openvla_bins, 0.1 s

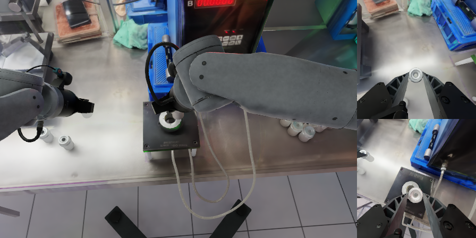R -2 -35 632, -16 12 98, 91 -37 20, 30. L -270 -33 725, 10 1 100, 98 17 -10, 30. Camera 715, 0 -49 -87

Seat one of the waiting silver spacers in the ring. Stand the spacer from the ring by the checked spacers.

126 128 128 128 128 128 37 128 128 128 128 128 128 37
